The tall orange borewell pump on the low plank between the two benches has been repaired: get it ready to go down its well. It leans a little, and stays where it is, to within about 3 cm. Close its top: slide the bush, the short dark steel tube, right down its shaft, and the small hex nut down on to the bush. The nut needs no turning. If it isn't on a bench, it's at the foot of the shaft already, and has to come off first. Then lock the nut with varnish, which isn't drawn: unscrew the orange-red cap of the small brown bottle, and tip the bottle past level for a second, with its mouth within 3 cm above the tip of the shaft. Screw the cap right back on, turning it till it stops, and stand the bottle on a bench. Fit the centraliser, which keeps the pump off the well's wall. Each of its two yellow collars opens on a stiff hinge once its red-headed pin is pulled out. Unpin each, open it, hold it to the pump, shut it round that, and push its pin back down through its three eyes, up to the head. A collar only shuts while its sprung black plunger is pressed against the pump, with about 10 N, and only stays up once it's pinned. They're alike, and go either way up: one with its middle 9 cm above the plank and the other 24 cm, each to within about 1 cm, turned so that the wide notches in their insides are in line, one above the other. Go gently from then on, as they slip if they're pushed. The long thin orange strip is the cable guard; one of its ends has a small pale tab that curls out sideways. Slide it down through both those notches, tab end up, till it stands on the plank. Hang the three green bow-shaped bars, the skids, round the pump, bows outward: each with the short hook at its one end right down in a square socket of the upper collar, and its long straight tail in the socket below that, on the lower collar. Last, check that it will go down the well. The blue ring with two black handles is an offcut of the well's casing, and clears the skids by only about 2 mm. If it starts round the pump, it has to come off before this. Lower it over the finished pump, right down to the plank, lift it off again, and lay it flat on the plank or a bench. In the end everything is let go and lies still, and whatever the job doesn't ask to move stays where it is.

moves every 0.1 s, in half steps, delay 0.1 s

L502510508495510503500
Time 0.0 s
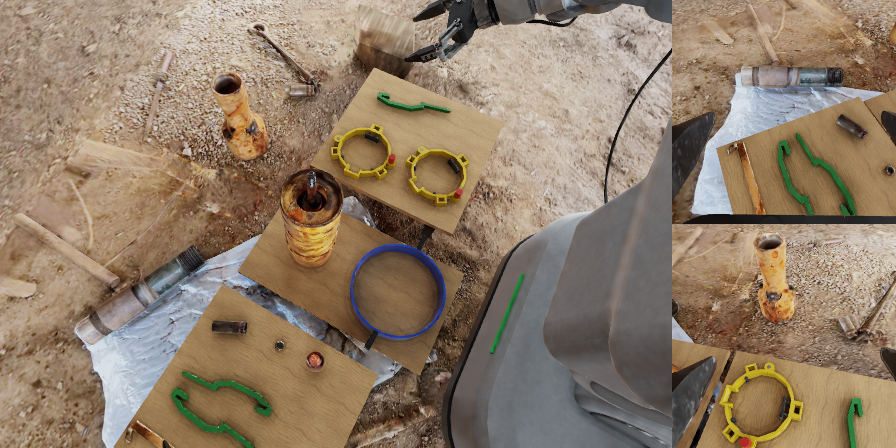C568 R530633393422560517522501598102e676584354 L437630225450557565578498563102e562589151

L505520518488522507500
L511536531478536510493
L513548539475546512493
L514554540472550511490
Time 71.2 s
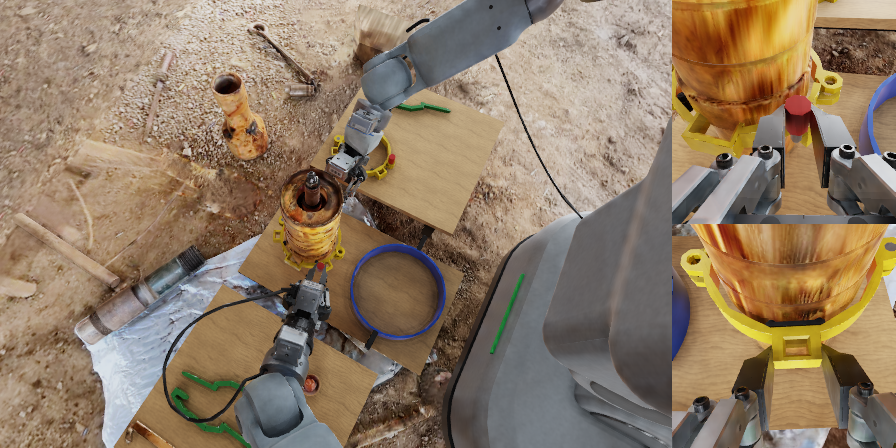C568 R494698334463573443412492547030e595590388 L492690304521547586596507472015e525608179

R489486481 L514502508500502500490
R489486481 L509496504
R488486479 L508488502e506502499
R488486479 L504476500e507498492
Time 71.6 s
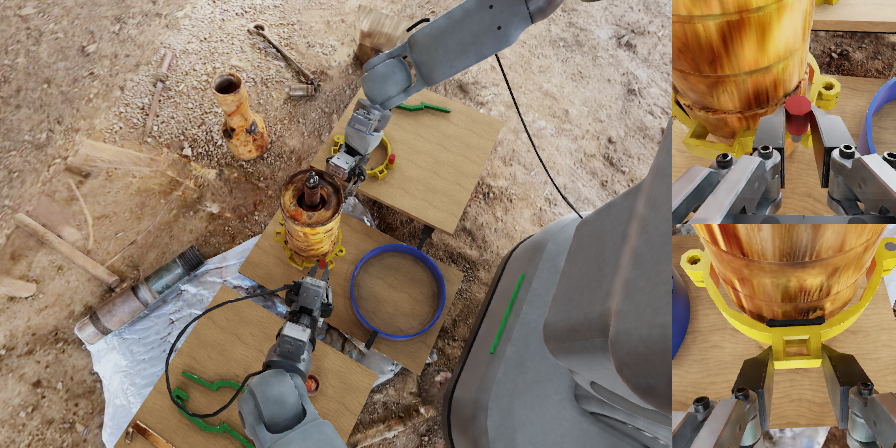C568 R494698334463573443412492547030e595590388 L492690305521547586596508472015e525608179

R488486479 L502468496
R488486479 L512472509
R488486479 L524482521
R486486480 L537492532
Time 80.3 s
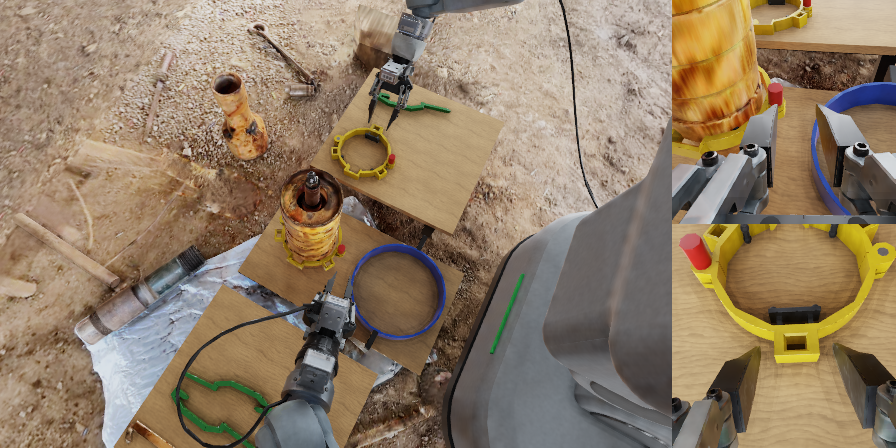C568 R524700394471575440410500544049e597588390 L502679295522545586596507472025e530600166

R496510493
R500506500502500499460
R502504499502500499460
R502500499500500500462
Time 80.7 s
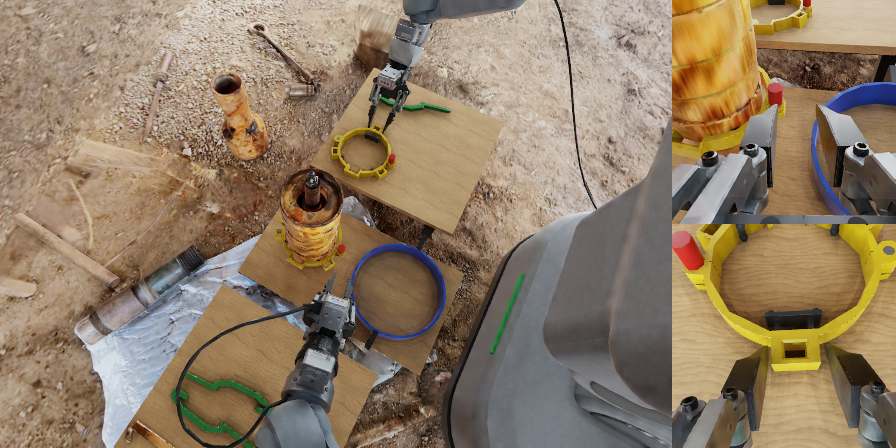C568 R523702392471575440410500544034e596589389 L502679295522545586596507472025e530600166

R502500499500500500471
R500500500500500500471
R500500500500500500471
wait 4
R501474502 L500474504
R501448502 L502448508
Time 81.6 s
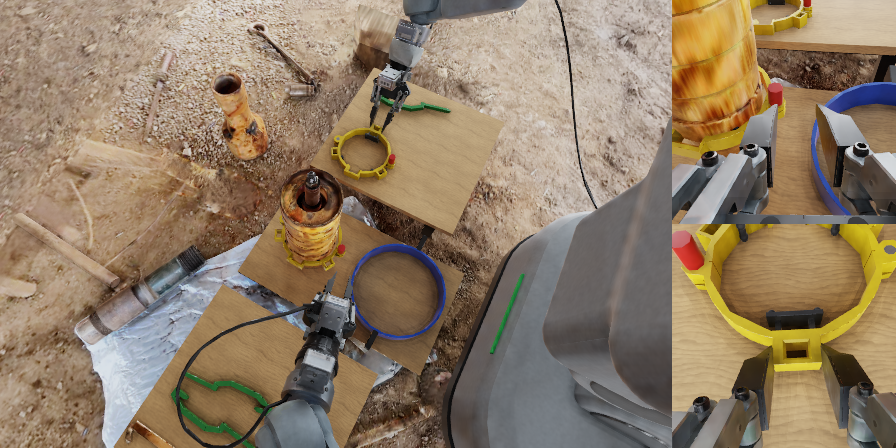C568 R524702392471575441410500544030e598588390 L503679295522545586596507472025e530599165

R495408496 L505408513
R486382483 L510384517
R478370469499498507490 L512370521
R477370456499498507490 L514370520
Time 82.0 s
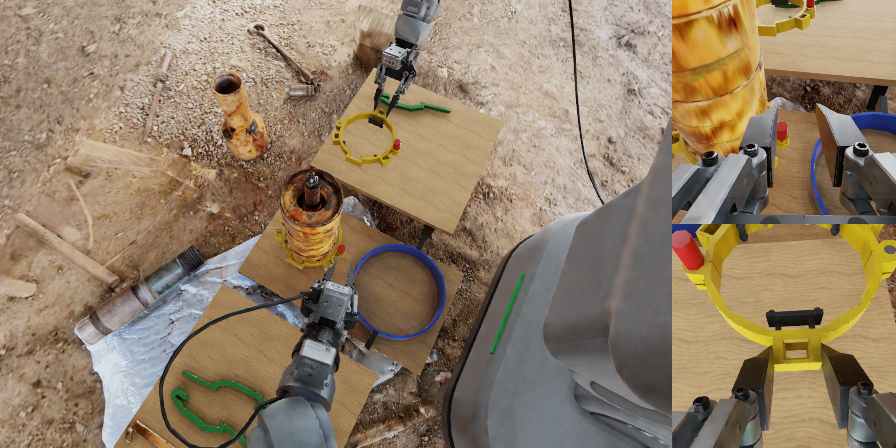C568 R524684392471576441411501546030e610578396 L503660297522546586596506473025e528591160

R478374450 L514370520503502501506e494464478
R475374448501498506490 L511370519503502501506e495468482
R475376448501498506490e549462505 L513370518503502501506
R477376448501498506490e542468501 L512372516
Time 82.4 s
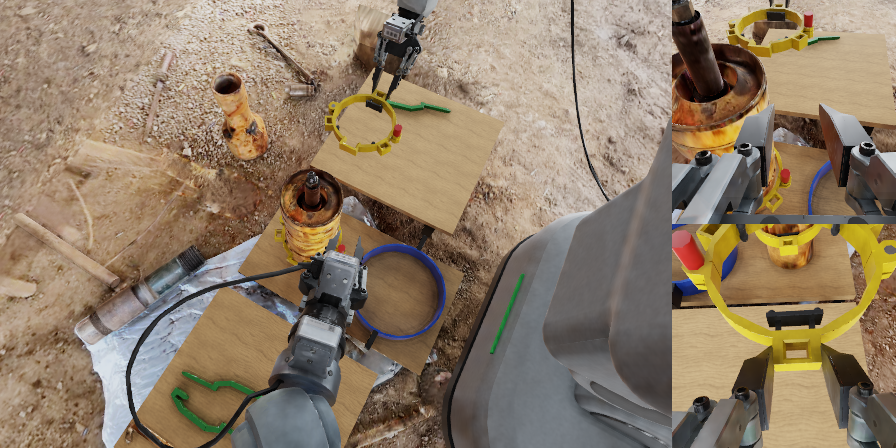C568 R521660384469575442411499546030e621566400 L505635301522545587596505473030e526583155

R477376448499500507490 L510378517
R481376451 L507386517
R479376452503498505490 L505416513
R478376453503498505490 L503442510e491504505
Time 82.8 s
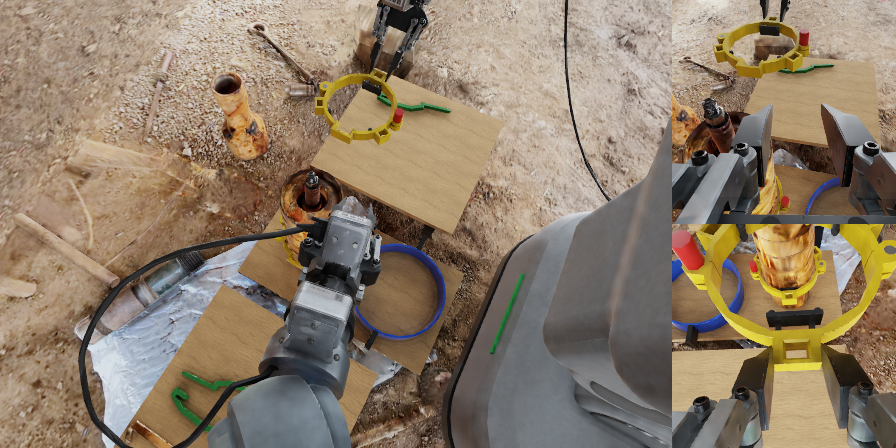C568 R517636375466575443412496547030e628560400 L506612303523545587596505472032e522577153

R476382442501498506490 L502472503e499508505
R471390433501500506490 L502488503
R465420410
R458446395
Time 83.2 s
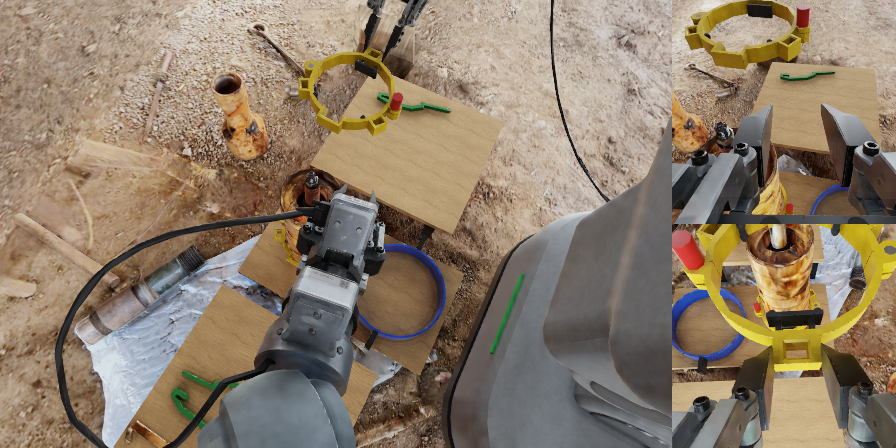C568 R512614363464575444413494548030e628556401 L506607304522544587596507472032e521577154

R457478380
R455494381
R471522413e457540497
R485542446e475536493
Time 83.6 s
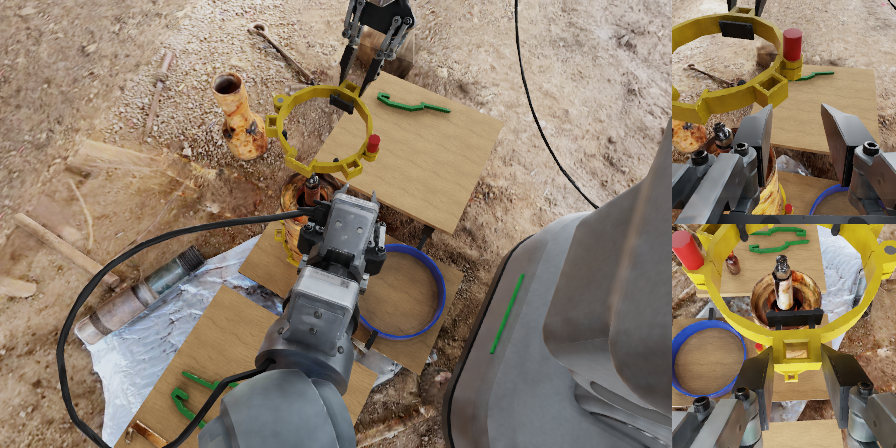C568 R503611341464574444412493547030e619560402 L507607304522544587596507472032e521577154

R495542480
R501530493
R500514500
R500504500
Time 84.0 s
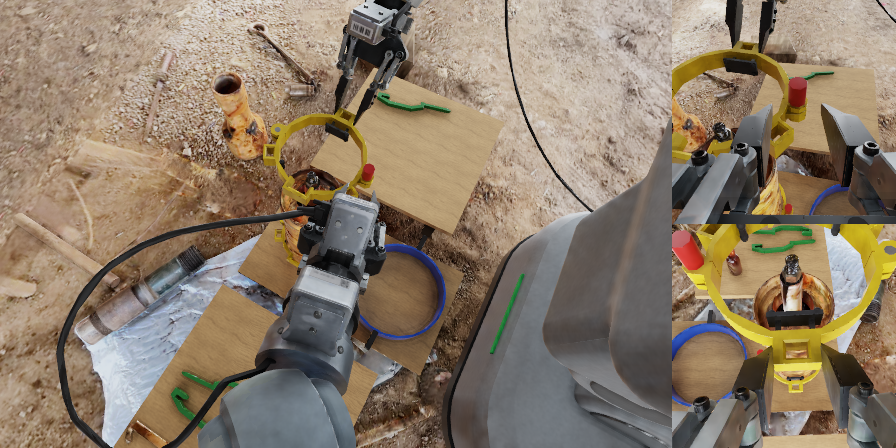C568 R502618337464574444412493547030e617565401 L507607304523544587596507472032e521578154

hold
hold
L504508511
L507516524498500501500
L513524539497502499500
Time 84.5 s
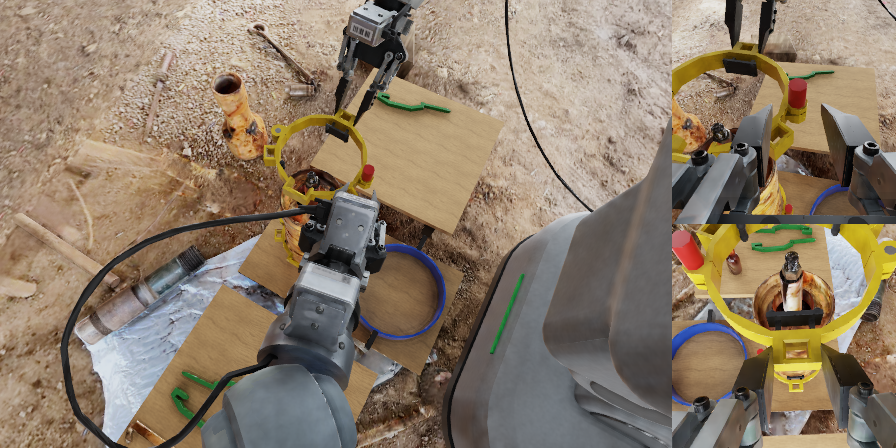C568 R502618337464574444412493547030e617565401 L507608306522545586596507472032e521580155

L513526548
L511520540
L507514528
L503508517e485502511
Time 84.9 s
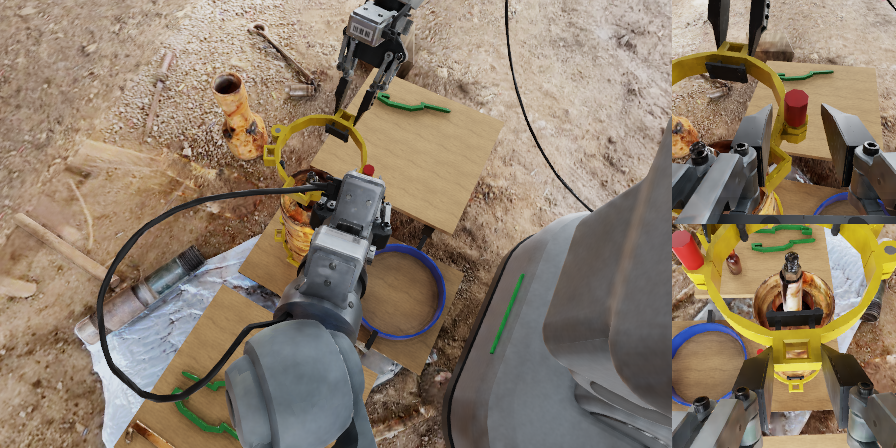C568 R502618337464574444412493547030e617565401 L510613313524546586595506471032e518588162

L502506512e485494506
L500504504498500501468
L498500501498500501468
L498498501500498500479
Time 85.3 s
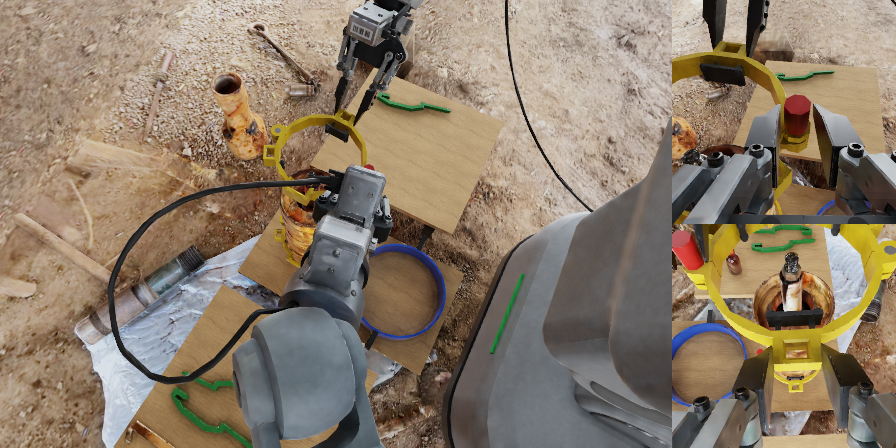C568 R502618337464574444412493547030e617565401 L510614315524546585595506471018e517589164

L500498500500500500486
L500500500500500500486
L500500500501500502486
hold
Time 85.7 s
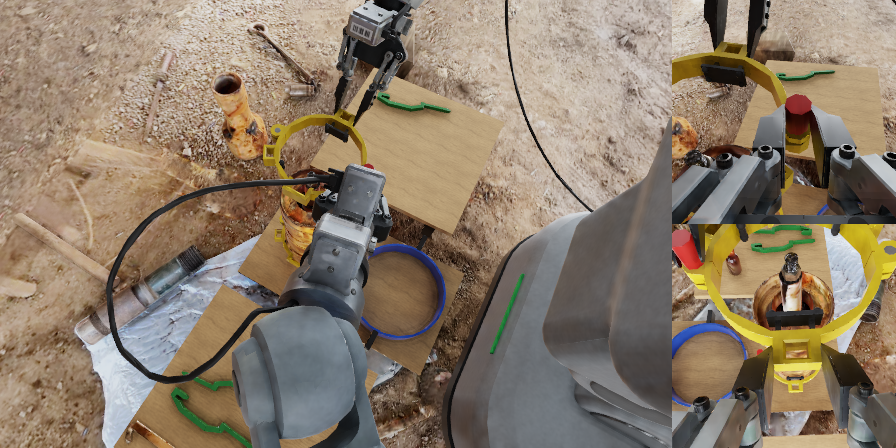C568 R502618337464574444412493547030e617565401 L510614316523546586595506471015e516589164

hold
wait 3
L499492498
L502484499
L502472499
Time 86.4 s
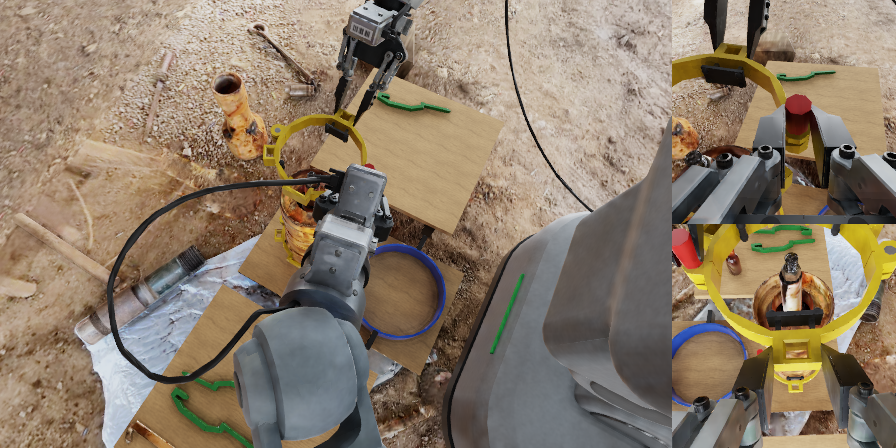C568 R502618337464574444412493547030e617565401 L510613315523546586595506471015e516588164

L502462499
L496466493e484470488
L492474486e486460483
L486496480
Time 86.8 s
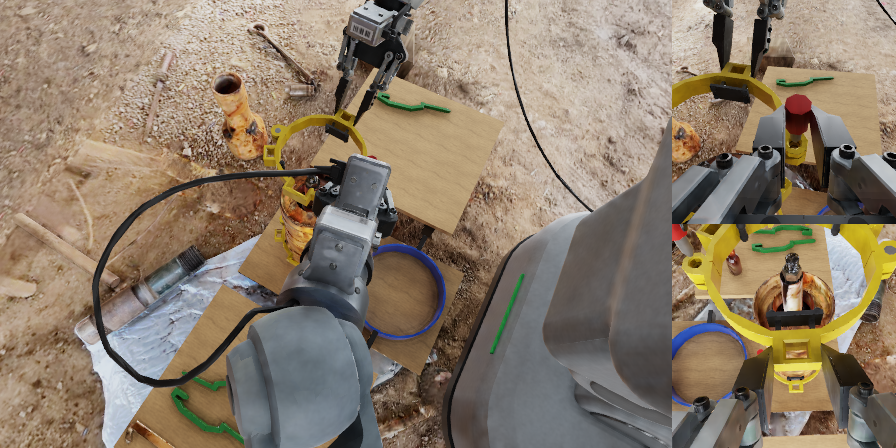C568 R502618336464574443412493547030e617565401 L510607314523546586595506471015e515585162

L486506480
L489522485
L493530492
L490530490
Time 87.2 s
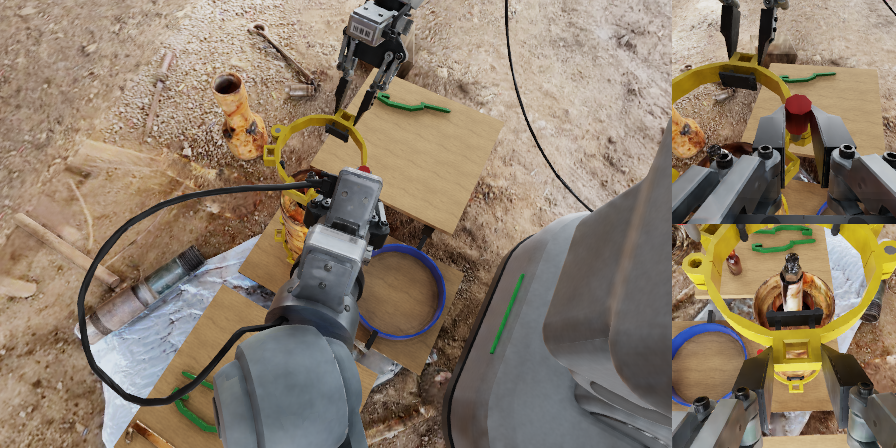C568 R502618336464574443412493547030e617565401 L508609311523546586595507471015e515580159

L483524482499496498490
L471514473499492498490e506460474
L462504466499488498490
L455502466500484500490
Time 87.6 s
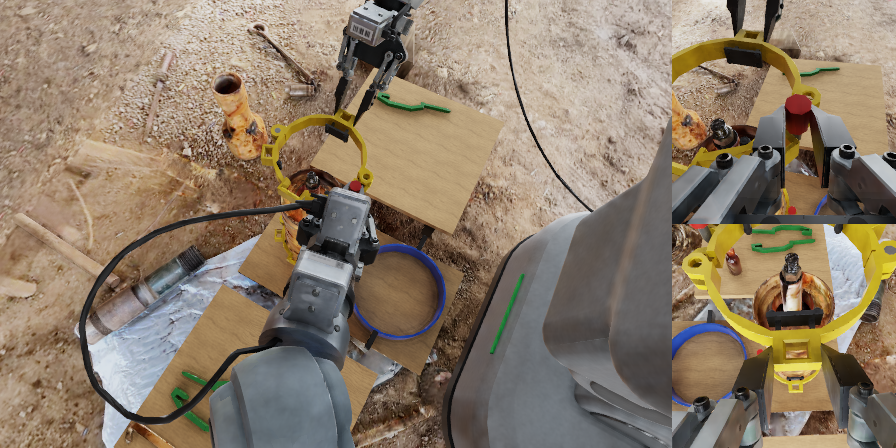C568 R502618336464574443412493547030e617565401 L504612307520546587596506474015e517576156

L454500468500482500490
L456500472500482500490
L455500473500480500490
L455500477500480500490
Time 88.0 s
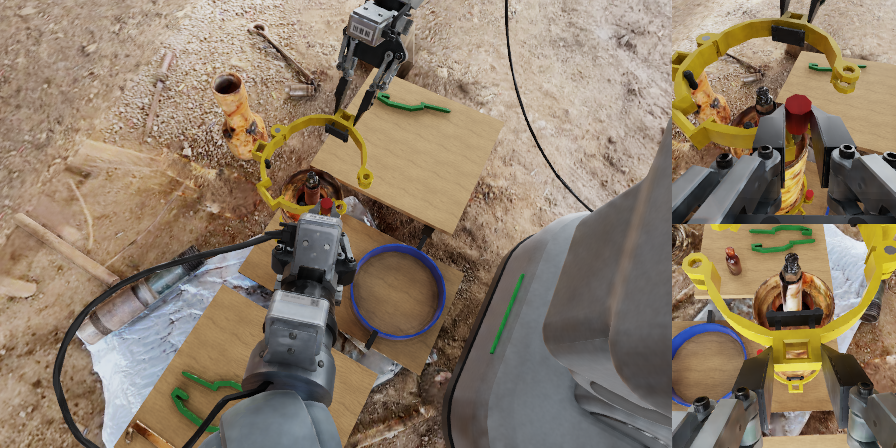C568 R502618336464574443412493547030e617565401 L495612301509545589599506487015e518564150

L454500480500480500490e507466489
L466490485500486500490e502468492
L478482490500490500490
L488470495
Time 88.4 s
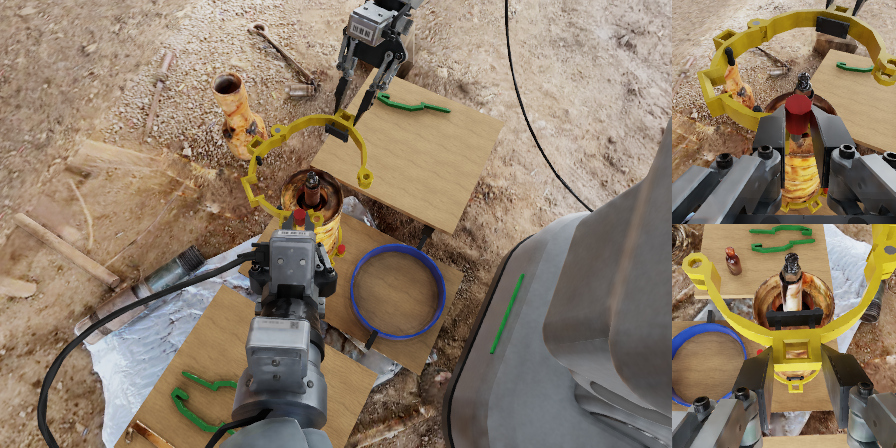C568 R502618336464574443412493547030e617565401 L487611298498545589600506500015e519556148

L497464499500500500490
L479474503500498500490
L456490504500494500490
L448496506502492499490
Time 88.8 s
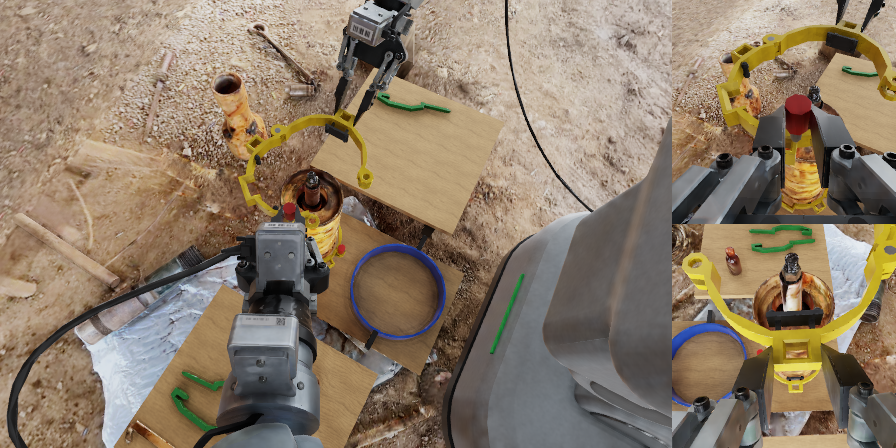C568 R502618336464574443412493547030e617565401 L483606298496545589600505502015e517551148

L450496505503492501490
L464496505501494502490
L475498500
L488496502
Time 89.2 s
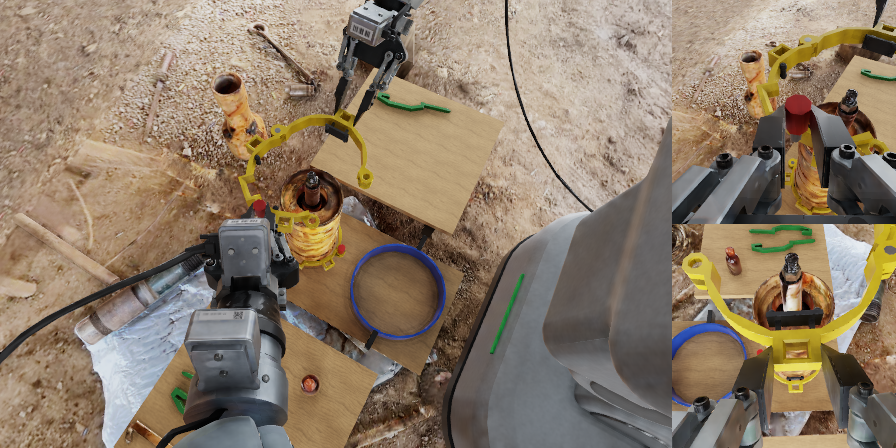C568 R502618336464574443412493547030e617565401 L475606298492545589600506506015e518560149

L494500501
hold
hold
hold
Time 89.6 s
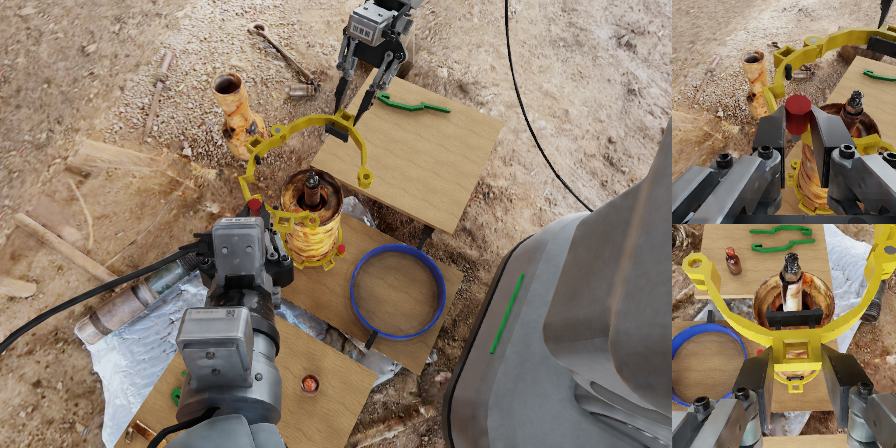C568 R502618336464574443412493547030e617565401 L474605299491545589600506507015e518562149

R497522499 L495522499502498499490
R497544499 L490544499
R495582499 L490584499
R491604500502500499490 L489604501502498499490
R496614500 L491614500
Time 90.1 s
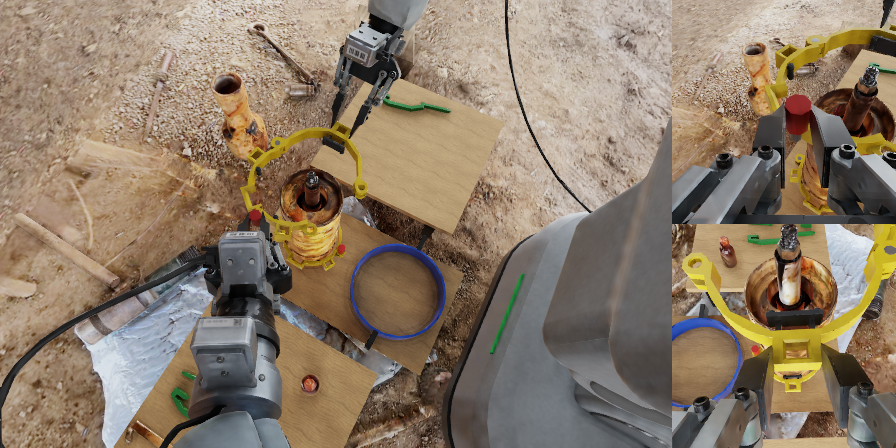C568 R500629337463574444412492547030e616568400 L472617299490544589599507507015e520569151

R497610502 L493612499
R496596500 L491596496e520560523
R493582495 L489580493e518550520
R489556488 L486558487
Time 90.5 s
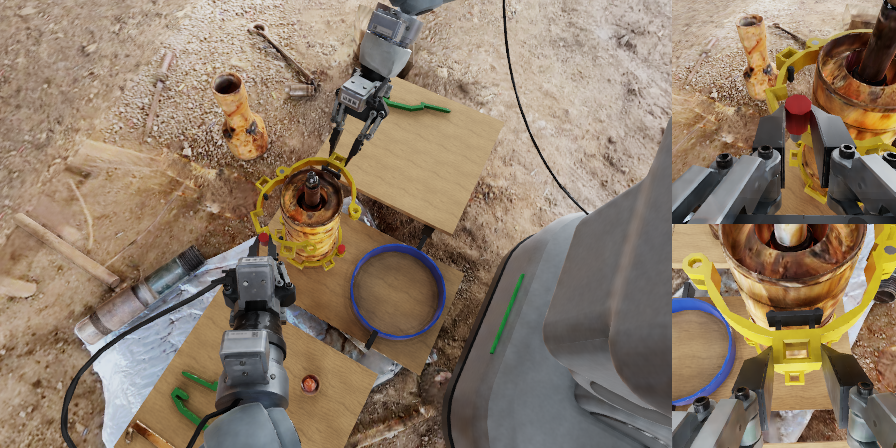C568 R499650336464575444412492546030e613575397 L471637299490543590599507508015e523582155

R489542485 L486544483
R488522484498500501490e491526489 L486524480
R490510483497500502490e494522490 L489510481
R489500476493500504490 L493502488
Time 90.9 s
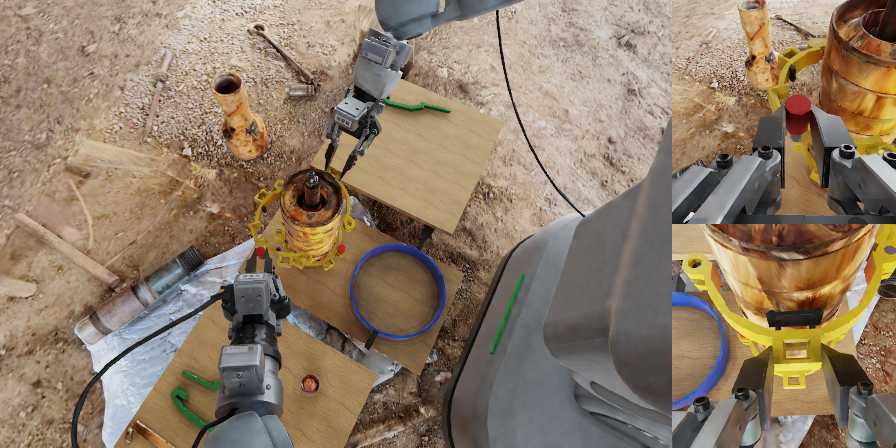C568 R497658335464575445412492547030e610580396 L469644296490543590600506508015e525585156

R486498471493498504490 L496500493
R488496475495498503490
R490494478
R493494483
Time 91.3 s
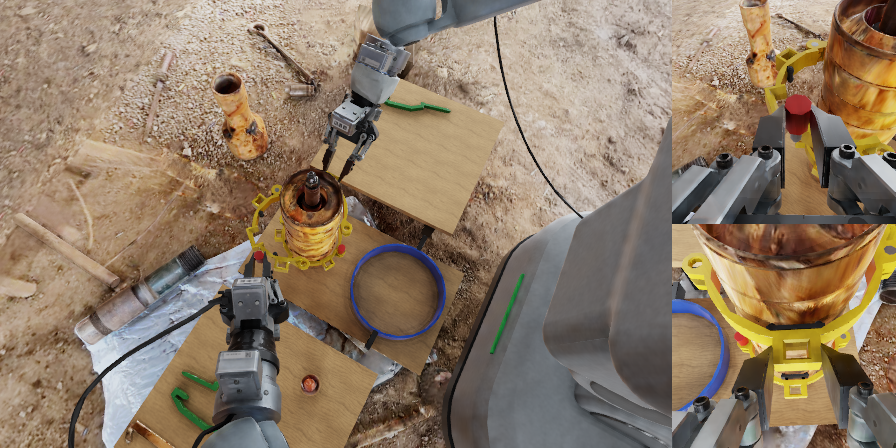C568 R496658333463573443412493547030e609581395 L468645295490543590599506508015e525584156

R494494485
R494494485
R494494485
R494494485
R494494485
R494494485
R494494485
R494496485 L501508502
R494498485 L501518502498502501490
R495498487 L503532501
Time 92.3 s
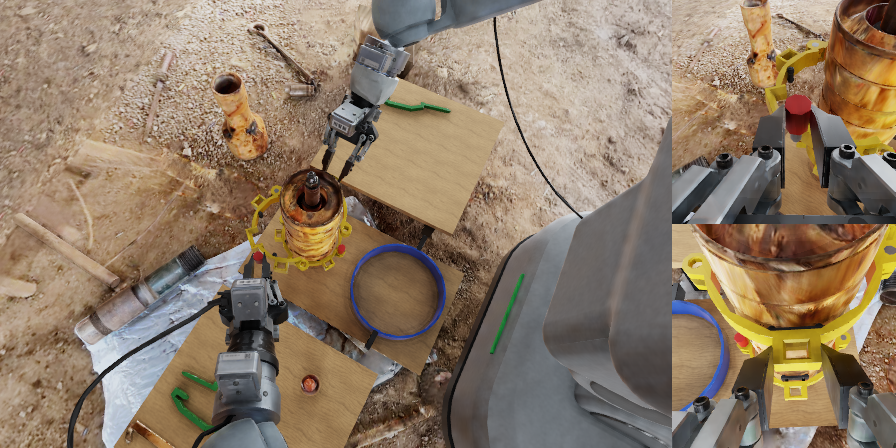C568 R496658332463573443412493547030e609582395 L468645295490544589599506508015e525585156

R495496487 L501538502500502500490
R494496485 L523530503499510498490
R494494485 L539518503497516499490
R494494485 L544506505498518501490
